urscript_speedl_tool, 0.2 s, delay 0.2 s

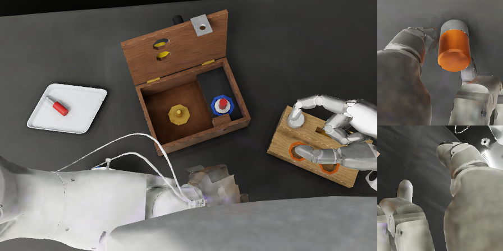R 172 654 172, -94 31 -11, 10 -5 -99, 42, tips -51 -72 198, -48 -121 197, -22 -77 97, -3 -81 91, 17 -86 82. L 60 866 80, -1 100 3, 81 0 59, 33, tips -45 81 195, -43 122 195, -17 81 98, 1 83 91, 21 85 83. Camera 899, 0 96 27, 100 0 0

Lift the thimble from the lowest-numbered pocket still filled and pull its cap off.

speedl(in_tool([0.000, 0.000, 0.000, 0.00, 0.00, 0.00]), a=5) # right
rq_move(138) # right
set_thumb([0.000, 0.000, 0.000]) # right
set_index([0.000, 0.000, 0.000]) # right
set_middle([0.000, 0.000, 0.000]) # right
set_ring([0.000, 0.000, 0.000]) # right
set_little([0.000, 0.000, 0.000]) # right
speedl(in_tool([-0.001, -0.002, -0.036, 0.01, -0.01, 0.00]), a=5) # left
rq_move(156) # left
set_thumb([0.000, 0.000, 0.000]) # left
set_index([0.000, 0.000, 0.000]) # left
set_middle([0.000, 0.000, 0.000]) # left
set_ring([0.000, 0.000, 0.000]) # left
set_little([0.000, 0.000, 0.000]) # left
